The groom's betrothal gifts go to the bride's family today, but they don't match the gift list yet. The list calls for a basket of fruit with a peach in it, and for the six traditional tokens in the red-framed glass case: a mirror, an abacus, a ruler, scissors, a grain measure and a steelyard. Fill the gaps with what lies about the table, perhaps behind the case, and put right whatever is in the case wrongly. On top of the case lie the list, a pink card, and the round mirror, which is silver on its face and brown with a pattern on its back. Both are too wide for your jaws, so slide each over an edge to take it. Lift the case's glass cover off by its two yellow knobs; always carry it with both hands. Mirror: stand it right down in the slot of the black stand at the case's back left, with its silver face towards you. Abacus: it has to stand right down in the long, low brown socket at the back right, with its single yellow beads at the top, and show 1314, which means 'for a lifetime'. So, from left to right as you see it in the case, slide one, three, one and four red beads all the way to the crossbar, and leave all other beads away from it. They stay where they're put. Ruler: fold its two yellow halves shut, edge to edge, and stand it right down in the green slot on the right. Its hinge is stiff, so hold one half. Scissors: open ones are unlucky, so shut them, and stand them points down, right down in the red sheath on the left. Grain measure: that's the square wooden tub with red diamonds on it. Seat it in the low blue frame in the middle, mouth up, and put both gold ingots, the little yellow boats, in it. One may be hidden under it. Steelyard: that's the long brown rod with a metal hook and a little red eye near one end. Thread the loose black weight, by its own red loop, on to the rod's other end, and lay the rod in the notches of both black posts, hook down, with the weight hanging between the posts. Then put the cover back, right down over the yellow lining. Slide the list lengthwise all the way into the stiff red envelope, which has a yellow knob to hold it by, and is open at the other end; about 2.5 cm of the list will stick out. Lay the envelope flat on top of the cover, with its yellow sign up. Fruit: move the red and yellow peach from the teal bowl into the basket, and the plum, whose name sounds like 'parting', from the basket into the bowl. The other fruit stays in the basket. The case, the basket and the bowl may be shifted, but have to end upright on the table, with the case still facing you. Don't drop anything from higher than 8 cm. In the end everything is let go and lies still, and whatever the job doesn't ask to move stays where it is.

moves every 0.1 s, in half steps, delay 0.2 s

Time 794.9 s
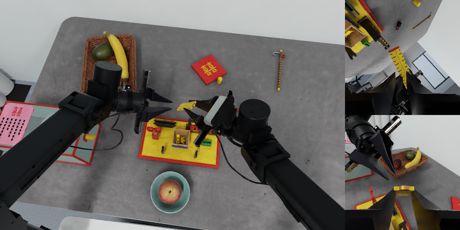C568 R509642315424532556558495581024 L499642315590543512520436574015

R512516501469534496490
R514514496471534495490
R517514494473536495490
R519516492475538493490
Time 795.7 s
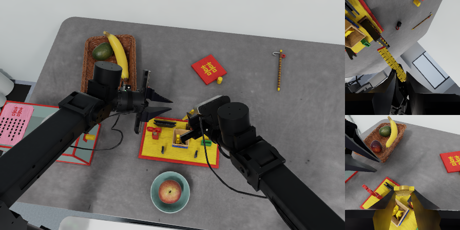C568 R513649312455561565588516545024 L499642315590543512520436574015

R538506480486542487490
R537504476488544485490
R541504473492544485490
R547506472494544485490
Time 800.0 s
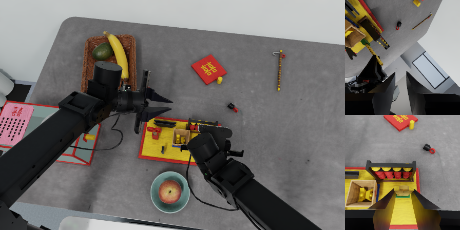C568 R528670300509574566599499486024 L499642315590543512520436574015

R498508498
R498514498
R498516498
R498516500
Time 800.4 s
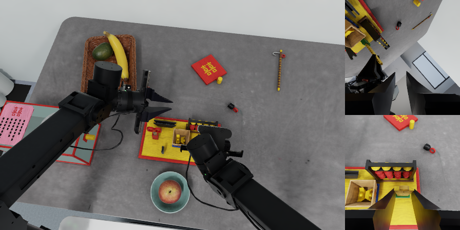C568 R528671300510574566599499486024 L499642315590543512520436574015

R498516500
R498516500
R500510500
hold
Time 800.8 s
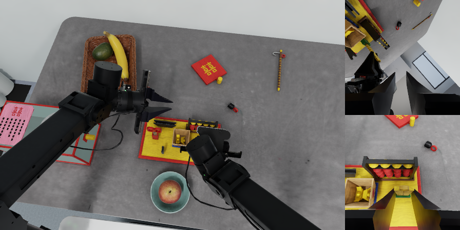C568 R528674300510574566599499486024 L499642315590543512520436574015

hold
hold
R498502500500500502514
R498502498500500502508
R500502498500500502506
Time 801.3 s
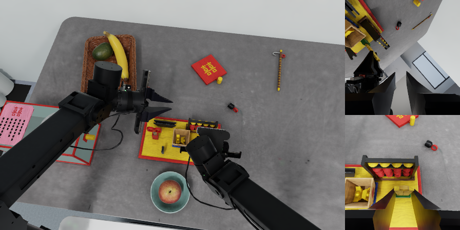C568 R528674300510574567599499486024 L499642315590543512520436574015

hold
R498496502
R500496502
R498474484
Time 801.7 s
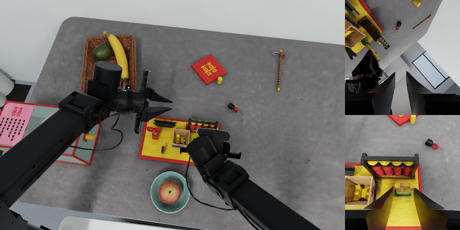C568 R528675299509574566599499487032 L499642315590543512520436574015

R494452466
R496424466
R501408478
R516428514498504496500
R525462543494504497500
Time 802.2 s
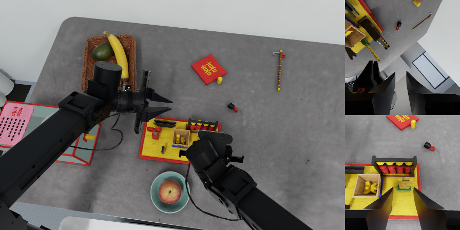C568 R527665295508574567599501487032 L499642315590543512520436574015

R531482561492504497500
R519492540494500497500
R521500542
R528508553496498498500
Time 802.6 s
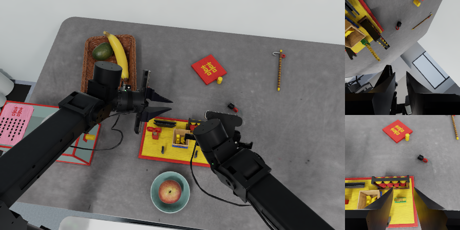C568 R531656304510575565598501483032 L499642315590543512520436574015

R536508566498502500500
R521504546
R523508544
R532512553
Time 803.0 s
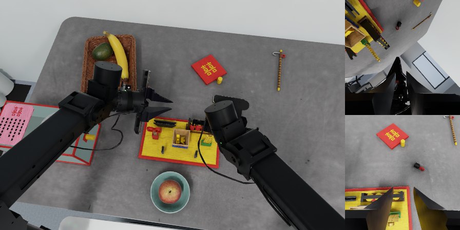C568 R537657313512576564598501481032 L499642315590543512520436574015

R544514563500500500500
R527508543
R527510541
R536514548502498500500
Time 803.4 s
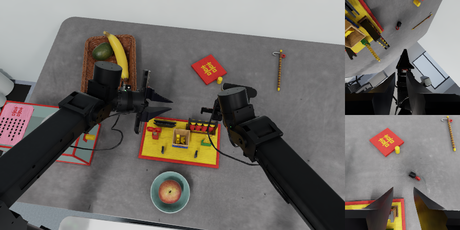C568 R543659322512577563598501480032 L499642315590543512520436574015

R551518557
R533512538
R532512537502498500500
R541516544
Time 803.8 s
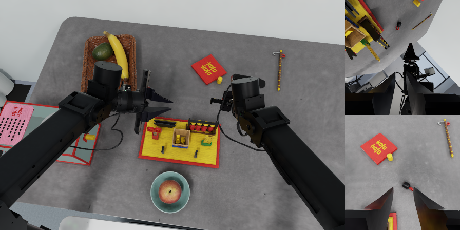C568 R552662331512576563598502479032 L499642315590543512520436574015

R558522550502502500500
R538516534
R536516532
R545518537
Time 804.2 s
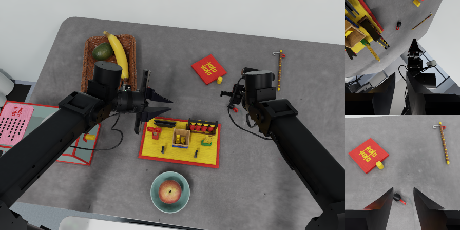C568 R561666338513576564597502478032 L499642315590543512520436574015

R561524541504500498500
R542518529
R537518528
R548520533
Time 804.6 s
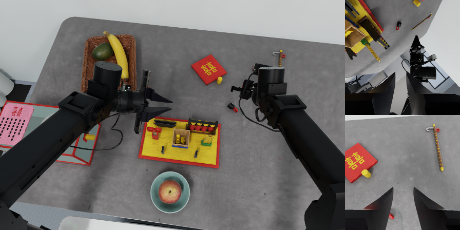C568 R569669343514576564597502477032 L499642315590543512520436574015

R564526535504498498500
R545520523
R541518523
R549520526504498500500
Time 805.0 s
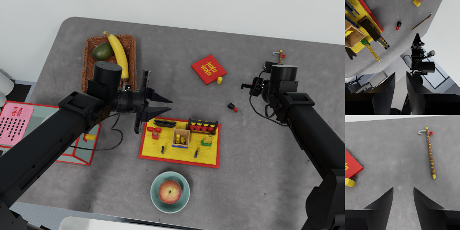C568 R580673348515575565597501476032 L499642315590543512520436574015

R567526526
R546522519
R536518516504498498500
R532516516504496498500
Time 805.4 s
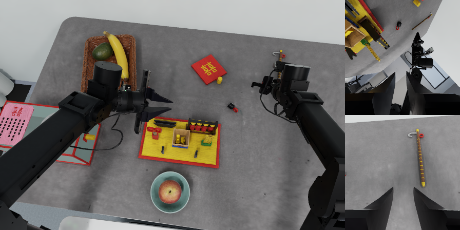C568 R591677352516574566597502475032 L499642315590543512520436574015

R538518516
R534516512
R523512509502498498500
R517510508
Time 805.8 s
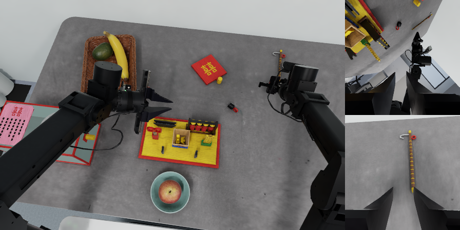C568 R598680354517573567597501475032 L499642315590543512520436574015

R515510508
R513510507
R513510507
R513510507
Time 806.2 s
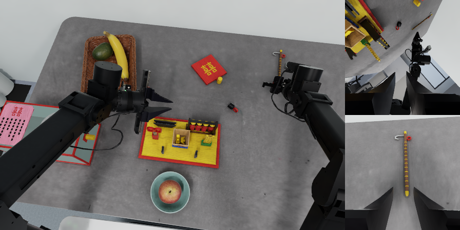C568 R602681355517572567597500475032 L499642315590543512520436574015

R513510507502498498500
R507508505
R500506504
R498506502
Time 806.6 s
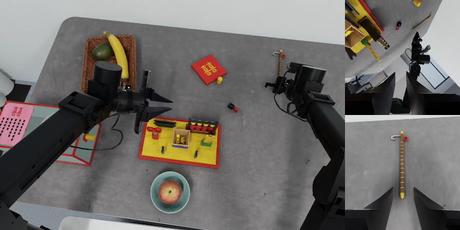C568 R604682356517572568597500475032 L499642315590543512520436574015

R498508500
R498508500
R498508500
R498508500
R500506500
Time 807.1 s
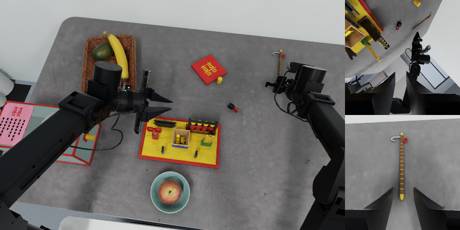C568 R604682356518571568597500476032 L499642315590543512520436574015

hold
hold
hold
hold
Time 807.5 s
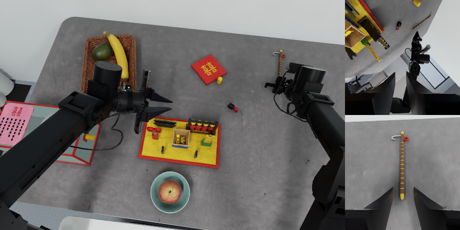C568 R604682356517571568597499476032 L499642315590543512520436574015

R502516514 L500502496491498505514
R505530530 L497504494481494508514
R506534532 L495510489469492514508
R505524526 L494514483460490517500
R503516522 L491516475456488519500
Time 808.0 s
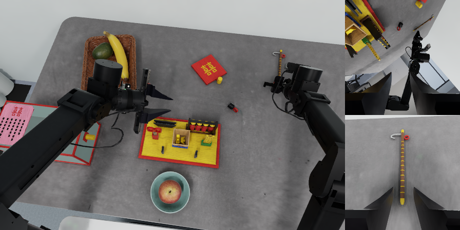C568 R605687359517571568597499476032 L498642315588546511521441578028

R502514518 L489514471456486521500
R502516516 L484512468456486523500
R502516518 L482512466456486523500
R501508510 L480512462456488523500
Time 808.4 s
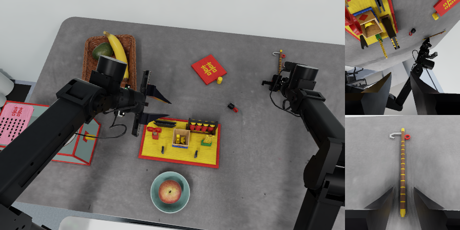C568 R606691363517571568597500476032 L497643312582557505520464591029

L479510458456488523500
R500498500500500502468 L477504454457486525500
R500498500500500502468 L476502450457486527500
R500498500500502500483 L472500447459486527500
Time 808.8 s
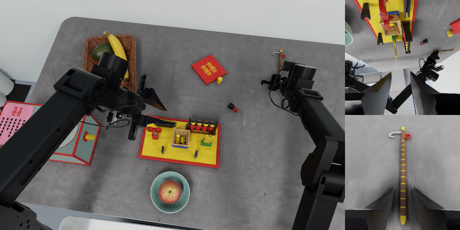C568 R606692365517571568597500476025 L494643307573568496516488598029

R500498500500502500494 L469498445457488529500
R498498500500502500494 L470494447461488527500
R498498500500500500494 L470494447465488526500
L475496455470490522500
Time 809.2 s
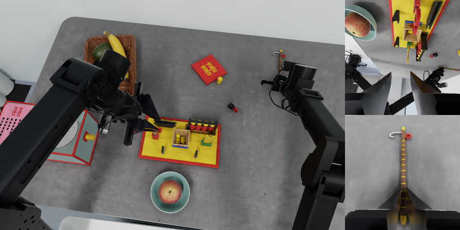C568 R606692365517571568597500476007 L489641299563576485509512599029

L480498462476492519500
R496472500 L487502475483496512500
R494444501 L492502485489498507500
R478426501502490496494 L495504491493498505500
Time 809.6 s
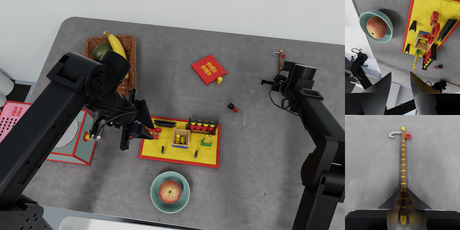C568 R606692365517572568597500476007 L486639293556580478502525597029

R462422502503482492494 L495504491495498505500
R466450502501484492494 L495504491495498505500
R451468498501480490494 L495502491494498503500
R441470495502474486494 L497502490
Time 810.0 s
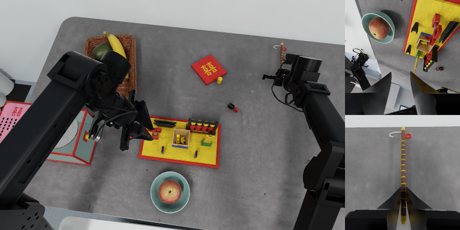C568 R602681365515571569598497481007 L486640293555580477502527596029

R441468497505474487494 L497500494
R437462499507472487494 L500498496
R437464493506470485494
R445468494504472485494
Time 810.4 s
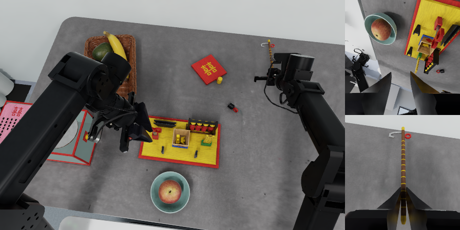C568 R592676364511570570599490495007 L485640292554580475501529596029

R439466493506470485494
R436466487506470483494
R445468490507474487494
R440466489509472487494
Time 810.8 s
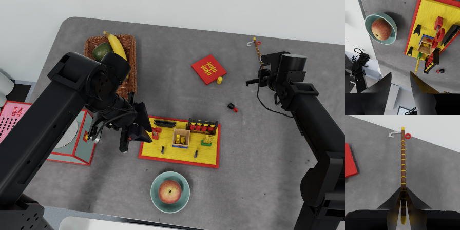C568 R583672362505569572598483509007 L485640292554580475500529596029

R438466483508470485494
R446470484507472487494
R440468485509470487494
R439468477510470483494
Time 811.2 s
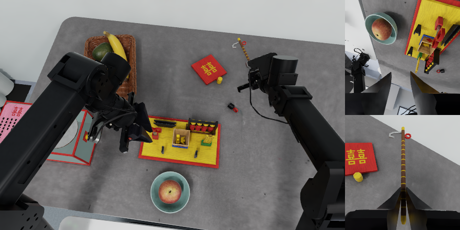C568 R570667358498567575592473527007 L485640292555580475501529596029

R445472480509474487494
R443468480511472487494
R443470474510470485494
R449474478509474487494
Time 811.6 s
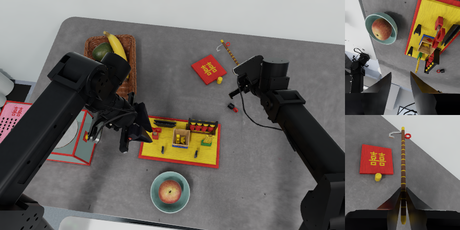C568 R560663354491564576584464540007 L485640292555580475501529596029

R445470474511472487494
R444470466512470484494
R451474474511474487494
R446472472513472486494
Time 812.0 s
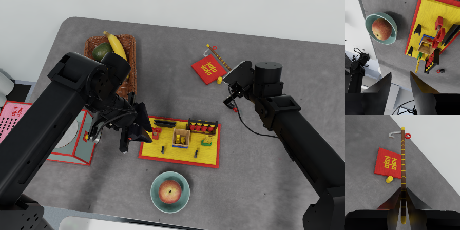C568 R551659349485563577573455551007 L485640292555580475501529596029

R445474462512470484494
R452476469511474489494
R450474468513472488494
R451476459515470486494
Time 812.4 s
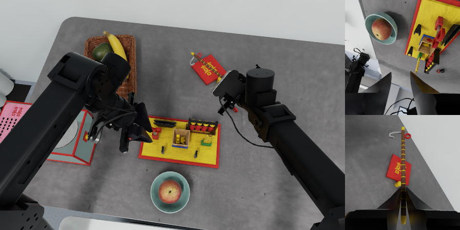C568 R541656343478560577559446560007 L485640292555580475501529596029

R456478465513474488494
R453474463515472488494
R453476455515470486494
R457480463513474488494
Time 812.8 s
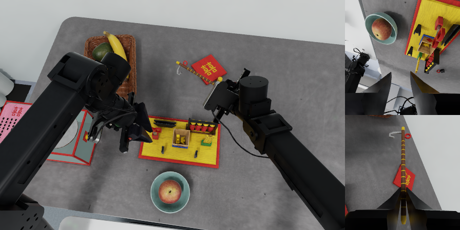C568 R533653336471558576545438564007 L485640292555580475501529596029

R457478461515474488494
R454480451516470486494
R461480460513476490494
R461480458515474490494
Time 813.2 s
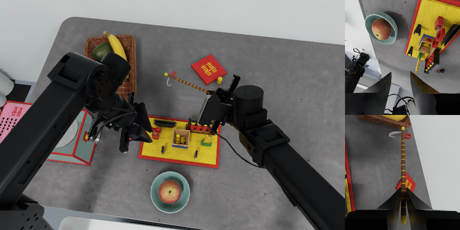C568 R527651330465556575531431565007 L485640292555580475501529596029

R460482448518472486494
R465484458515476490494
R465482456517474490494
R466484446518470486494
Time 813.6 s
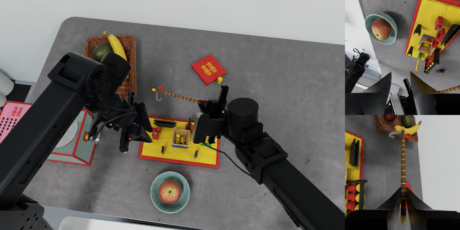C568 R518648320457553573512423563007 L485640292555580475501529596029

R467484456515476490494
R469484455517474490494
R467488443521470488494
R473488455515476492494
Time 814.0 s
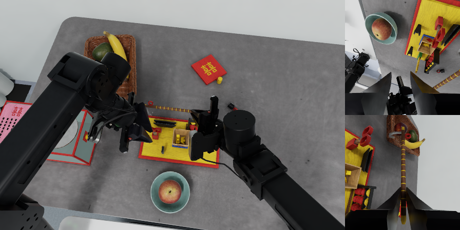C568 R513647312451550571499418558007 L485640292555580475501529596029

R475486457515478492494
R478488452517478492494
R476490452517476492494
R481490462515480494494
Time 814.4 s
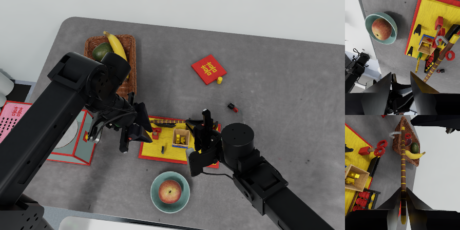C568 R508646303444548567484414548007 L485640292555580475501529596029

R484492466513482494494
R484492470512484497494
R487492473510486497494
R490492479508488499494
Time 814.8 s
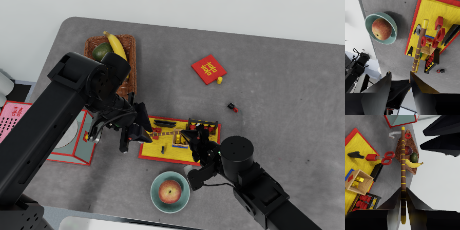C568 R505645296439546565475411539007 L485640292555580475501529596029

R492492481508490499494
R492494481508490499494
R492492479508490499494
R492492481506490499494
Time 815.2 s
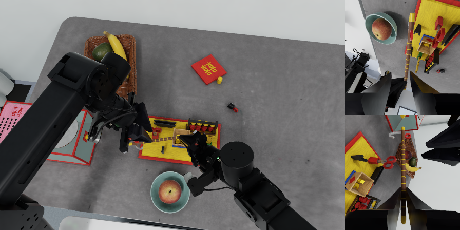C568 R504645293437545563471411534007 L485640292555580475501529596029

R492492487504494502494
R495494491
R497496494
R500494496
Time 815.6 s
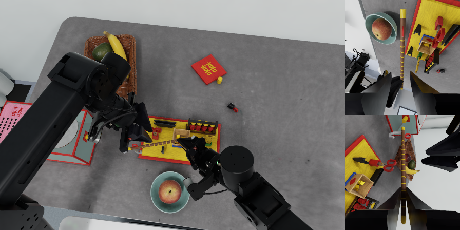C568 R503645290435544562468410531007 L485640292555580475501529596029

R500494496
R500494496
R498496498
hold
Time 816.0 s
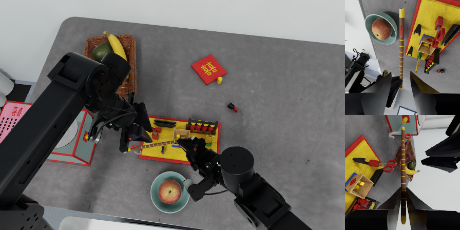C568 R503645290435543562469410530007 L485640292555580475501529596029

hold
hold
hold
hold
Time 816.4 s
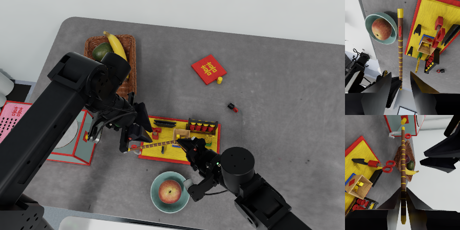C568 R503644290434543562469410530007 L485640292555580475501529596029

L511518495
L523536487
L527536489
L521528493
L516522498
L516522498
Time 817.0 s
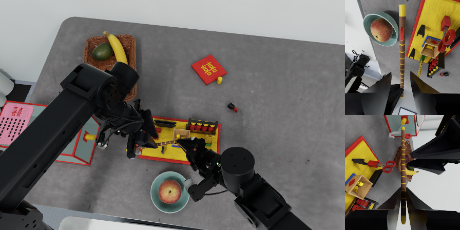C568 R503644290434543562469410530007 L489646289554580474501530595029

L510514499
L504504502
L498500502502500500471
L498500502502500500471
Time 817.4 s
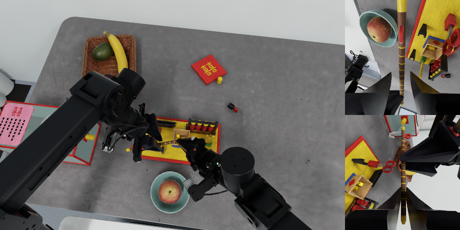C568 R503644290434543562469410529007 L491649288555580475501530595029

L498500502502500500484
L500498502500500500493
L500500502500500500493
L500500502500500500493
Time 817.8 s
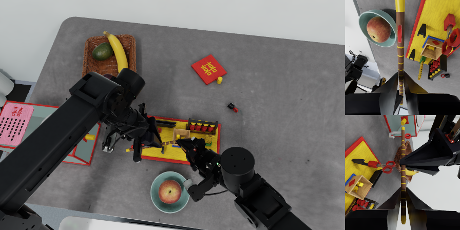C568 R502644290434543562469410529007 L491649288555580475501529596007

R502500500500500498516
R502500500500500498516
R502502500500500498512
hold
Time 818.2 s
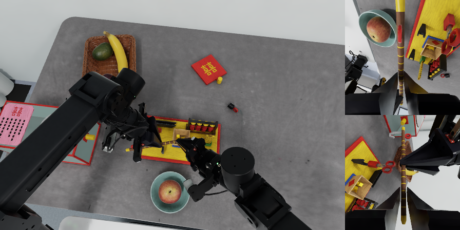C568 R502644290434543562469410530015 L491649288555580475501529596007

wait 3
R518486484
R537476468
R540478463
R534490464
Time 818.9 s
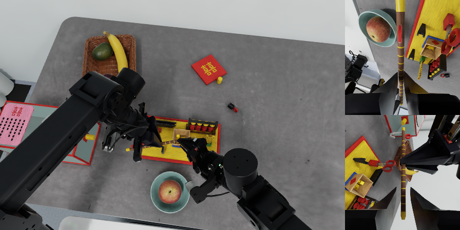C568 R505642288434542562469409529021 L491649288555580475501529596007

R520470480496498498523 L495498493505500507493
R507446493496498498523 L488496485510500513493
R500458500498500500512 L490496487510500513493
R507478523484510502500 L484496484512500519493
